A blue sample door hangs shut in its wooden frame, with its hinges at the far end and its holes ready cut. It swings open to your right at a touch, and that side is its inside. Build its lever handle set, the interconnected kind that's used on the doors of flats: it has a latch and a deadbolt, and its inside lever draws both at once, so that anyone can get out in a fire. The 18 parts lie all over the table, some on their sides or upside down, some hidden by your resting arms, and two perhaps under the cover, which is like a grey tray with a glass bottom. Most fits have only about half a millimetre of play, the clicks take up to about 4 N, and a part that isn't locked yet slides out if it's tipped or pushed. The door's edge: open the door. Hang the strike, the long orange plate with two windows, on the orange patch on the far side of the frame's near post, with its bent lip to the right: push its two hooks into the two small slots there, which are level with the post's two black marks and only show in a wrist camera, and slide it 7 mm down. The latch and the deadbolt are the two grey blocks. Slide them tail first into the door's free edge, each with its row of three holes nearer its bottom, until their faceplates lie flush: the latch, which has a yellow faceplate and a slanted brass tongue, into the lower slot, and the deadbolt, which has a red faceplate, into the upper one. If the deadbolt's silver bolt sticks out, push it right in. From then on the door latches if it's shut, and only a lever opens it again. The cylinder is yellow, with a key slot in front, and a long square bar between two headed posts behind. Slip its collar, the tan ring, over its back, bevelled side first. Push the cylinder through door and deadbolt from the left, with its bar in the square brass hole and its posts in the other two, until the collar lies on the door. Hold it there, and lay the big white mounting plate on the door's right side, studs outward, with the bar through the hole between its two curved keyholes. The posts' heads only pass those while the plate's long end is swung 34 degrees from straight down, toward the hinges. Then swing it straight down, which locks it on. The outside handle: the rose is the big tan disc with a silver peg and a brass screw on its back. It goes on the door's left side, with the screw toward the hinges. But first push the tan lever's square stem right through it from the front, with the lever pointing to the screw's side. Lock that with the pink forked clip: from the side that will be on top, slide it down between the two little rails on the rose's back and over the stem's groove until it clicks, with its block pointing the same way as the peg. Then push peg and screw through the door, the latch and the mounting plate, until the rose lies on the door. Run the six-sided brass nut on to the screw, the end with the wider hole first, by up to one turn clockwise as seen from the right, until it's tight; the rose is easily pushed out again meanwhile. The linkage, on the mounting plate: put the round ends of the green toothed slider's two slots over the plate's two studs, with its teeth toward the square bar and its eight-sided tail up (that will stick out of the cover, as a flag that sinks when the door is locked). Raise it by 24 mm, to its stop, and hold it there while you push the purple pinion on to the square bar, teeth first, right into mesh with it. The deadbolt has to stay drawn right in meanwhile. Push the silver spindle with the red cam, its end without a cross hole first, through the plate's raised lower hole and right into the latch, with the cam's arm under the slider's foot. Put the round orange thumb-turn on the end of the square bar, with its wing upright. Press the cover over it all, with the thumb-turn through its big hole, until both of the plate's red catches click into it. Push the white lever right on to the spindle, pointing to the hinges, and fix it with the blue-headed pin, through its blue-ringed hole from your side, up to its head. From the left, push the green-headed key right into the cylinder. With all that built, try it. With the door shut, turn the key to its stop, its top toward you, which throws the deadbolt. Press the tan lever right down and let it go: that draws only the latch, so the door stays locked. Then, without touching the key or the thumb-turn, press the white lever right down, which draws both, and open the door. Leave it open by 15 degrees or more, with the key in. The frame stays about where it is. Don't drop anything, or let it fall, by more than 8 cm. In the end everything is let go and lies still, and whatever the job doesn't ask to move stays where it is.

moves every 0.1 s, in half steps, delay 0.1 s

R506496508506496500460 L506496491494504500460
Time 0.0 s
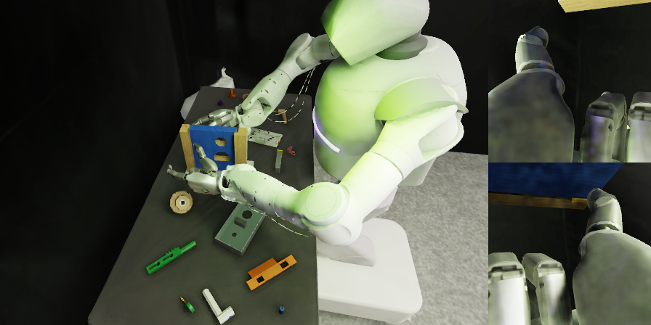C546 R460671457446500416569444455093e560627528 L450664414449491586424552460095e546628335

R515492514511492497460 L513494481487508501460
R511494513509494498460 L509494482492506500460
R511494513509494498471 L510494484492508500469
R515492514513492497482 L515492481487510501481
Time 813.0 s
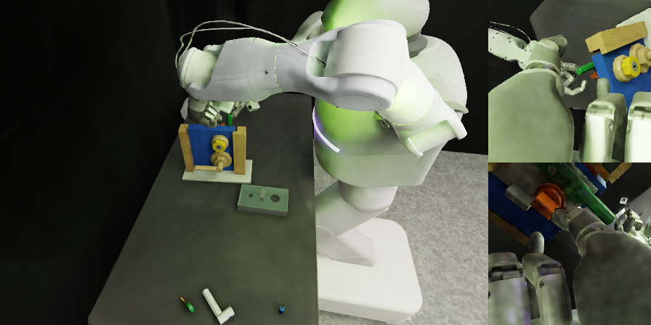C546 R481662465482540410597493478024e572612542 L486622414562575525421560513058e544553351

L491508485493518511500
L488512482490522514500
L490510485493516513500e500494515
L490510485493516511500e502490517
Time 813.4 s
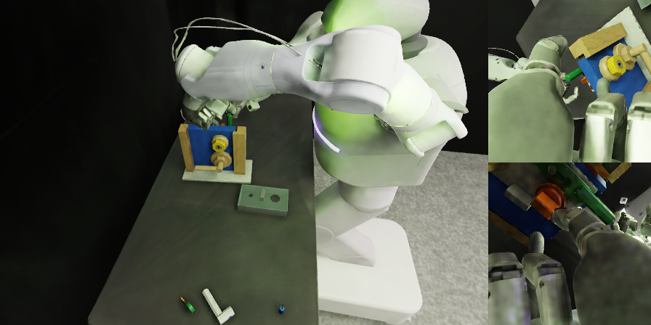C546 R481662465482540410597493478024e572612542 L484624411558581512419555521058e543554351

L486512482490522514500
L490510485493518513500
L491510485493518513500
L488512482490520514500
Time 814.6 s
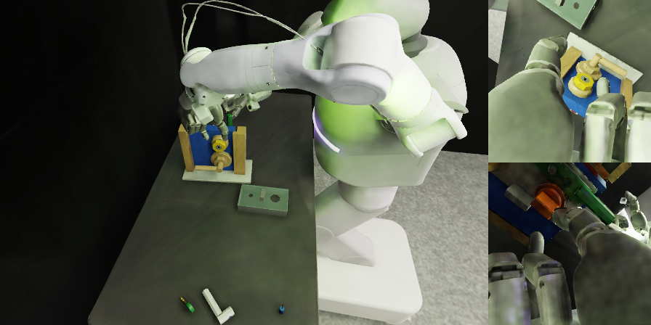C546 R481662465482540410597493478024e572612542 L477631400529592475420538547058e543552355

L488512482490520514500e500508484
L490510485493516511500
L490510485493518511500
L489512480490522514500
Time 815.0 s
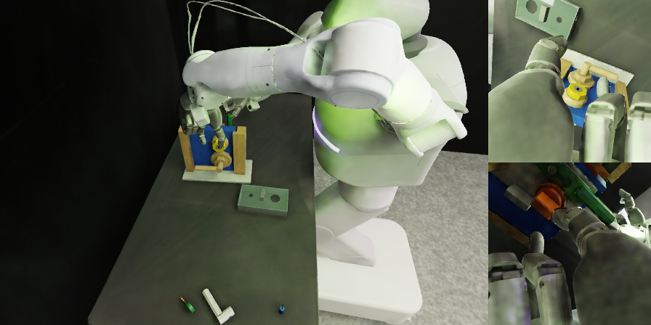C546 R481662465482540410597493478024e572612542 L475633396516593466424534556058e544553353

L491510485493518513500
L491508487493516511500
L488508484493516513500
L490508485493516511500
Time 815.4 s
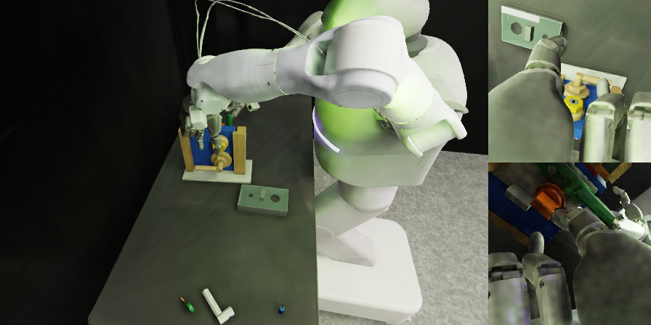C546 R481662465482540410597493478024e572612542 L472635393503591459429531564058e544552352

L494506490496512507500
L494506492496510507500e501504490
L492506490494512509500
L494508490496512507500
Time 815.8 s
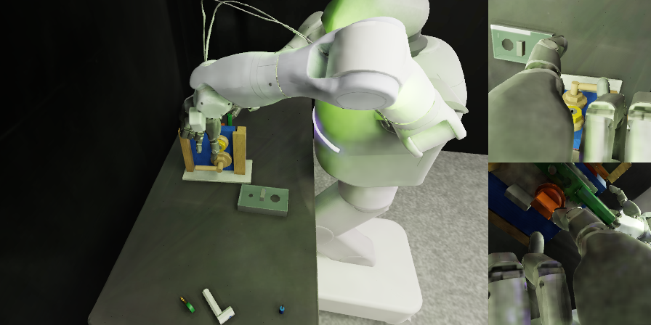C546 R481662465482540410597493478024e572612542 L471637390493589455434529569058e545552351

L494506490496510507500
L494504492496510507500
L495502497497506503500
L495502495497504503500
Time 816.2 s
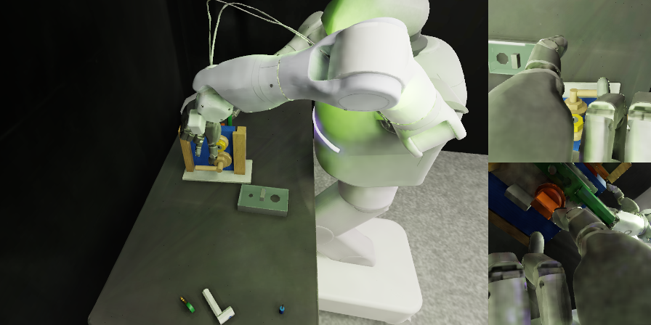C546 R481662465482540410597493478024e572612542 L470638389485587453438529573058e545552350

L496504493497506505500
L497504495497508505500
L497504495499506504500
L495502495499506504500
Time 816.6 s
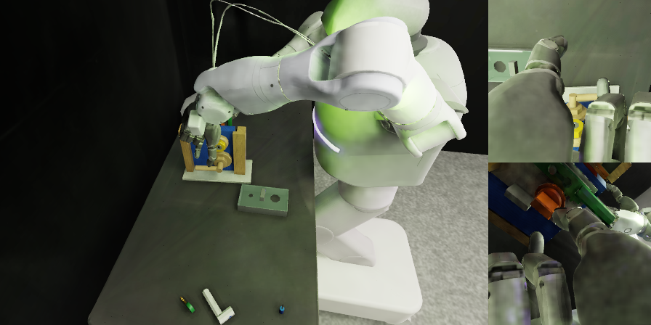C546 R481662465482540410597493478024e572612542 L469639387481586452440529575058e545552350

L495502495497506503500
L497502495497506503500
L497504497497506505500
L497504497498506506500
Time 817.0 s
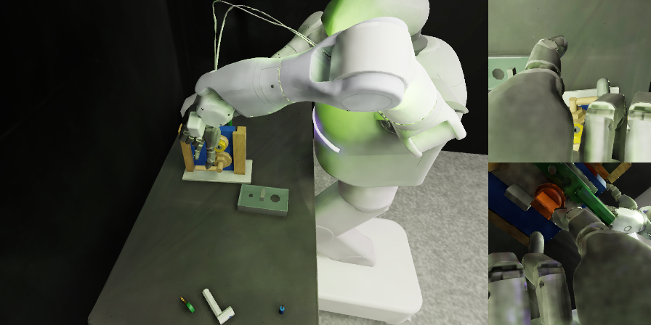C546 R481662465482540410597493478024e572612542 L468639386477584451442529577058e546552350

L497502495499506504500
L495502495497506503500
L495502495497506503500
L497504495497506503500
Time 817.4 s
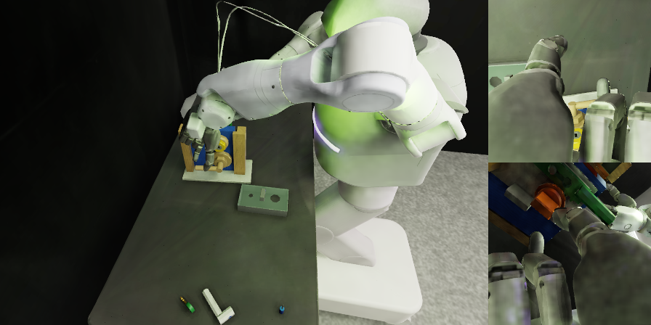C546 R481662465482540410597493478024e572612542 L467640385472582451445528579058e546552349

hold
hold
hold
hold
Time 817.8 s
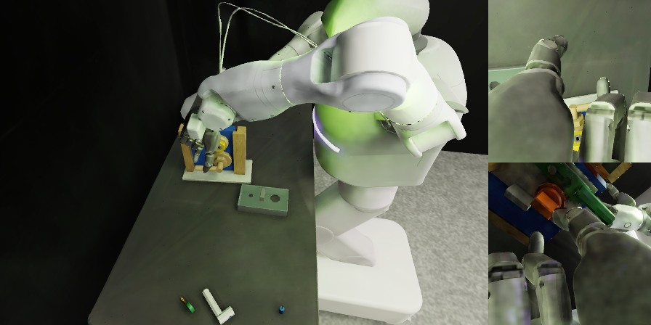C546 R481662465482540410597493478024e572612542 L467641384470582451447529580058e546552349

hold
R504492509499498502534
R507486520499498502534
R506484524501500502518
R506488518
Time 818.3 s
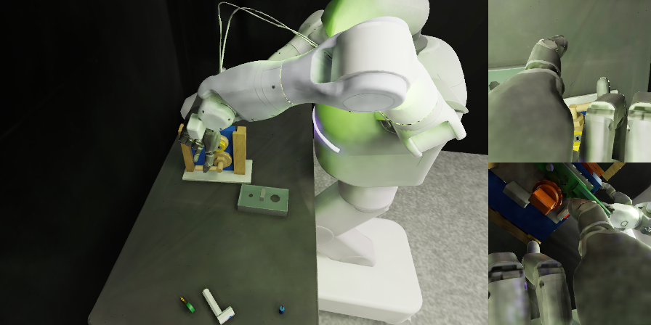C546 R482661467483540410597493478055e573612543 L467641385470582451447528580058e546552349

R509486504503496505500
R514480493504494507500
R515476491504494507500
R514476493504494507500
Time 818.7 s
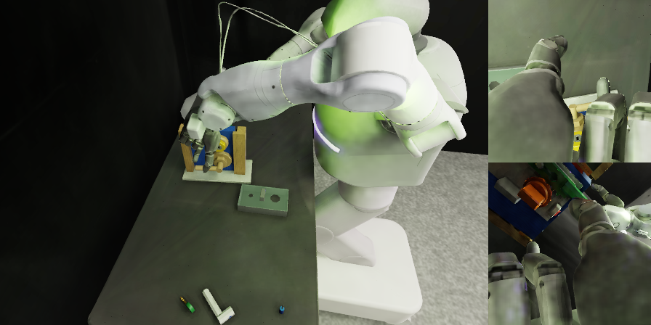C546 R484657468484541410598498481057e576609545 L467641385470582451447528580058e546552349

R514478493506494508500
R514480495504496507500
R514480495504496507500
R514480493506494510500
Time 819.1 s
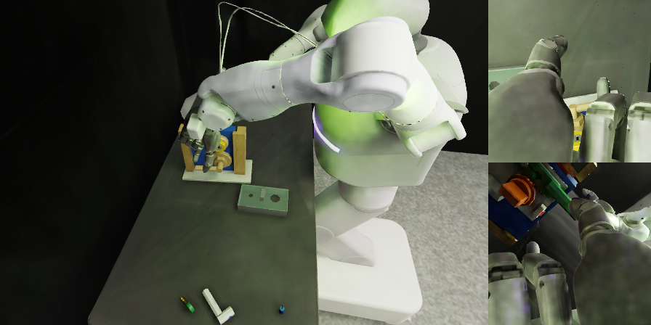C546 R487653467485543411599503485057e578607546 L467641385470582451447528580058e546552349

R515478491506494510500
R515476491506494510500
R515478491506494510500e515500504
R515478491506494508500e515502504
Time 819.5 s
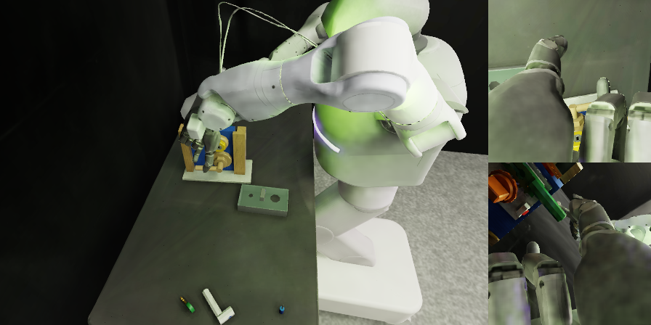C546 R491648465486546412599511490057e581606547 L467641385470582451447528580058e546552349

R512488495503496505500
R512488493504494507500
R516488486510492511500
R517484484510492511500
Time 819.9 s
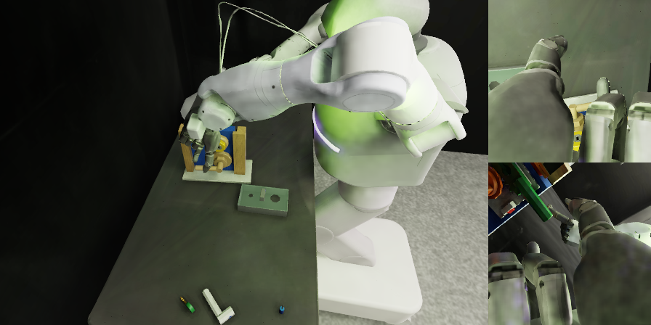C546 R494645463487548413598517495057e583605548 L467641385470582451447528580058e546552349

R516484486510492511500
R513490491508494508500
R512492487508492508500
R515494481511490511500
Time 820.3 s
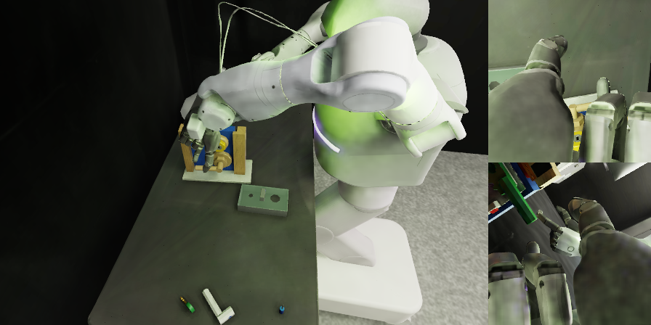C546 R497642460488553416597524502057e584604549 L467641385470582451447528580058e546552349

R518494478513490514500
R513494483510492511500
R513498483510492511500
R516500479513490512500
